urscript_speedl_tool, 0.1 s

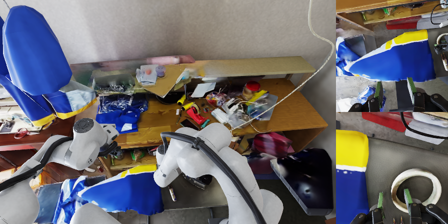R -36 1170 473, 0 100 0, 92 0 40, 38. L -307 822 432, -1 99 17, 100 -1 7, 48. Camera 1079, -1 75 67, 100 1 0

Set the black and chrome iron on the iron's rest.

speedl(in_tool([-0.001, 0.006, -0.170, 0.02, 0.02, -0.02]), a=5) # right
rq_move(98) # right
speedl(in_tool([0.000, 0.000, 0.000, 0.00, 0.00, 0.00]), a=5) # left
rq_move(114) # left
